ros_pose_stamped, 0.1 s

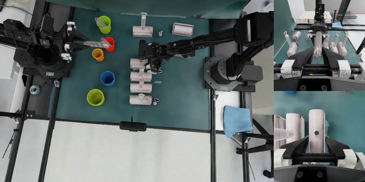R 13 -32 63, 1 51 -86, 100 4 3, 45. L 0 212 260, 1 -99 -15, -100 -1 1, 19. Camera -315 -9 901, 20 1 -98, 8 -100 1
right_pose: {position: {x: 0.0125, y: -0.0325, z: 0.0625}, orientation: {x: -0.664, y: -0.699, z: -0.194, w: 0.180}}
right_gripper: {position: 0.0450}
left_pose: {position: {x: -0.0003, y: 0.2125, z: 0.2604}, orientation: {x: 0.541, y: -0.532, z: 0.462, w: 0.459}}
left_gripper: {position: 0.0195}

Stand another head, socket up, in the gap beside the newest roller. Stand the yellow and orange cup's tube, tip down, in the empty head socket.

right_pose: {position: {x: 0.0114, y: -0.0383, z: 0.0497}, orientation: {x: -0.664, y: -0.702, z: -0.189, w: 0.175}}
right_gripper: {position: 0.0000}
left_pose: {position: {x: -0.0003, y: 0.2125, z: 0.2605}, orientation: {x: 0.540, y: -0.533, z: 0.461, w: 0.460}}
left_gripper: {position: 0.0000}
